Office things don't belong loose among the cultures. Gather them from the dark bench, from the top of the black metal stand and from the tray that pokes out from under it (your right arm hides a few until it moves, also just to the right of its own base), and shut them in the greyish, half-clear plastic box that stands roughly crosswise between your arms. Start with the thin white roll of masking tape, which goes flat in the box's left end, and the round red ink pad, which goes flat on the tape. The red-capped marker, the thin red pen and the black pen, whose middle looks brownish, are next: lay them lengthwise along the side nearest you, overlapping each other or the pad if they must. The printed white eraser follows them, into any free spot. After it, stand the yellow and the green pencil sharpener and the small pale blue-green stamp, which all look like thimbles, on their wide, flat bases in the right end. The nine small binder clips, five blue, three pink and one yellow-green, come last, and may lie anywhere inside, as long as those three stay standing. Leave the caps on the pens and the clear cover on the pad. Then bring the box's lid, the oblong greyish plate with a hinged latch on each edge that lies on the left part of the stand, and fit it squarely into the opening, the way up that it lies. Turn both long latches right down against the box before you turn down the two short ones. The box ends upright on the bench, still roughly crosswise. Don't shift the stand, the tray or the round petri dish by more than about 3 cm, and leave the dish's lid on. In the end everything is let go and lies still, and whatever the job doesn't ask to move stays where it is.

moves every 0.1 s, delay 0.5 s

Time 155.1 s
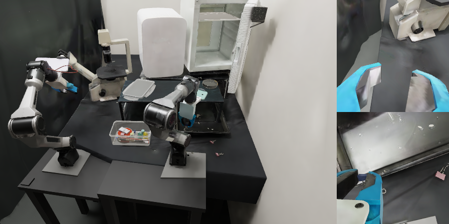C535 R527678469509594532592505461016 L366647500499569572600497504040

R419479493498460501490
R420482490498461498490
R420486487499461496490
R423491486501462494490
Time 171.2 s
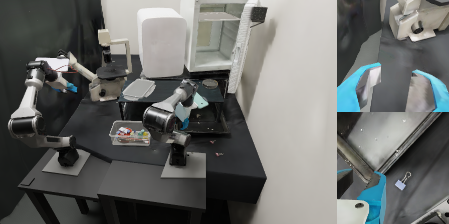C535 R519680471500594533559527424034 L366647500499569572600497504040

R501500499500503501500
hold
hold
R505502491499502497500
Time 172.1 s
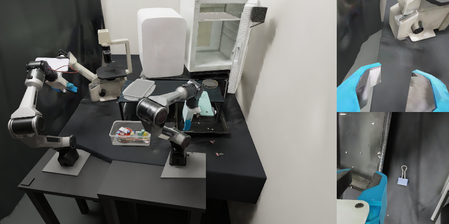C535 R525681471500595531516531406037 L366647500499569572600497504040

R502520472490499499500
R494519481490499505500
R488515490491499509500
R485514494492500511500
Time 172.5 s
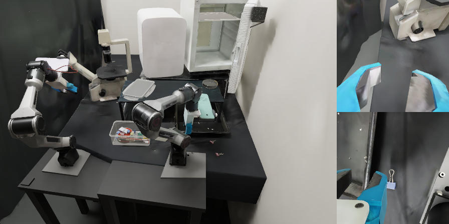C535 R528683465508595530515528405037 L366647500499569572600497504040

R483512496492500512500
R481511497493500512500
R484510498493500510500
R487508498494500509500
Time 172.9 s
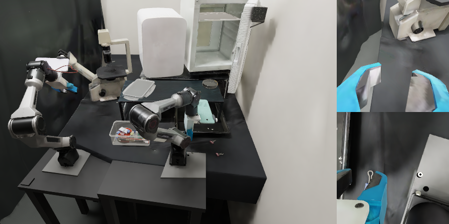C535 R528689458509597522515520403037 L366647500499569572600497504040

R492505499496500505500
R497502501
R497502501500499501469
R498502500500499501469
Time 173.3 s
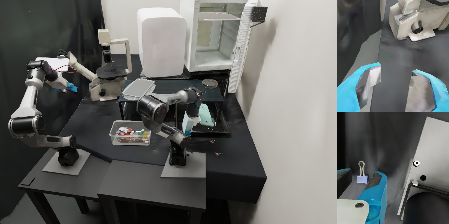C535 R523694456495599511513512402037 L366647500499569572600497504040

R499501501500499501483
R500500501500499500490
R500500501500499500490
R501500500500500500490
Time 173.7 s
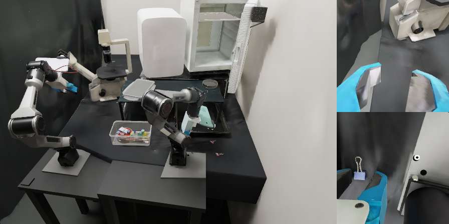C535 R521695456490599507512508401037 L366647500499569572600497504040

R501500500
R506495501504490493490
R512490503507481486490
R516485503511472479490
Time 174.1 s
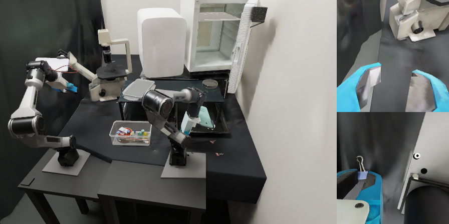C535 R520695456489599507512508401017 L366647500499569572600497504040

R521481504514468473490
R517478506515464472490
R512477509515462473490
R496479513511457479490
R483483514507454485490
R471486515503454492490
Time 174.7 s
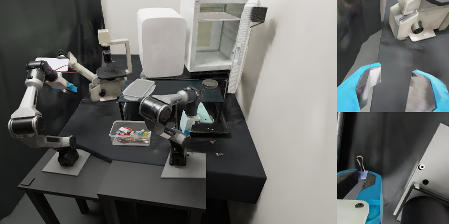C535 R522692457499599514533514407017 L366647500499569572600497504040

R465486516502456495490
R459485513500461499490
R456485510499466502490
R457478512502475504490
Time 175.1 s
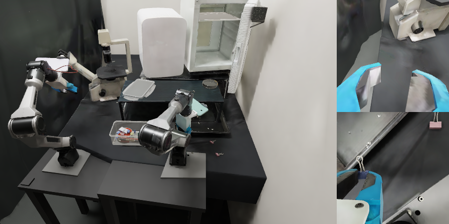C535 R522686460512594533575513435017 L366647500499569572600497504040

R457473513505480506490
R446466510504481509490
R434463506502480511490
R425470497495480510490
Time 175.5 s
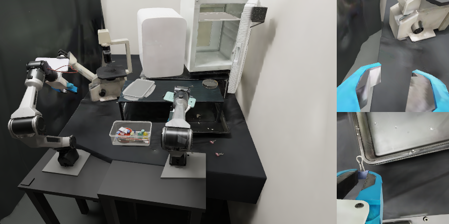C535 R511684463501593535596509474017 L366647500499569572600497504040

R423478489489480507490
R423489484485483503490
R423495482484486500490
R428498485486493498490
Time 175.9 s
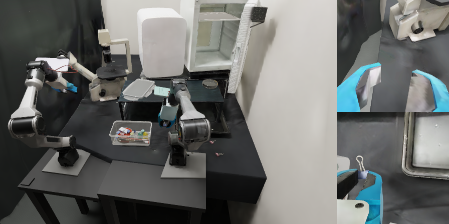C535 R493675466483592535599516506016 L366647500499569572600497504040

R433498490489498498490
R450502491491503498490
R466505491492506497490
R484513495495505498490
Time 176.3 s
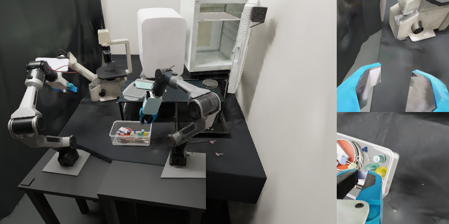C535 R471670463471594519594524526016 L366647500499569572600497504040

R495519499499503500490
R498520502
R498519503
R497510503
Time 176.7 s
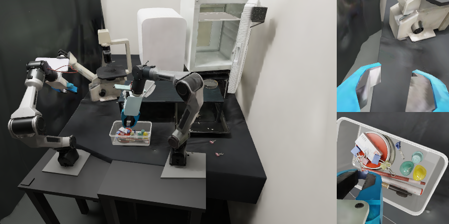C535 R450672457475597501593523529016 L366647500499569572600497504040

R497502502
R497498502
R498497501
R498497501501500501514
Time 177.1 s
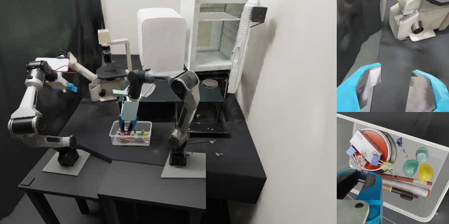C535 R447680456478598497595522524016 L366647500499569572600497504040

R498497501501500501513
R498497501500500501509
R499497501
R499497501
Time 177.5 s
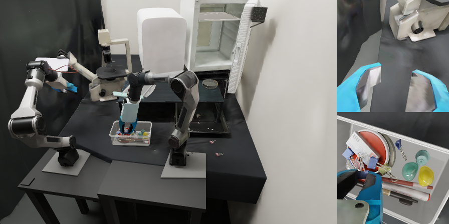C535 R447682456478597498594522524016 L366647500499569572600497504040

R499498501
R499498502
R499498501
R500498501
